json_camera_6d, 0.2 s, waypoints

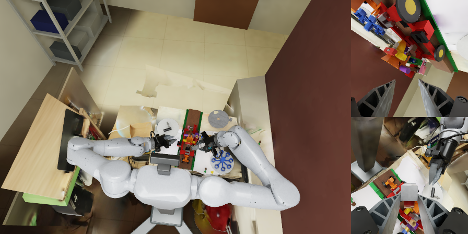R 128 167 1151, -62 30 73, -49 -87 -6, 22. L -7 131 1300, 86 -13 49, -50 -40 77, 35. Camera 1355, 2 -48 -88
{"right": {"position": [0.128, 0.167, 1.151], "rotation": [-0.611, 0.397, -0.685, -0.493, -0.868, -0.063], "gripper": 0.022}, "left": {"position": [-0.007, 0.131, 1.300], "rotation": [-0.094, 0.907, 0.410, -0.497, -0.400, 0.770], "gripper": 0.035}}

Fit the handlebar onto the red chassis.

{"right": {"position": [0.124, 0.172, 1.147], "rotation": [-0.572, 0.446, -0.689, -0.579, -0.814, -0.045], "gripper": 0.000}, "left": {"position": [-0.023, 0.123, 1.319], "rotation": [-0.185, 0.882, 0.434, -0.500, -0.464, 0.731], "gripper": 0.033}}
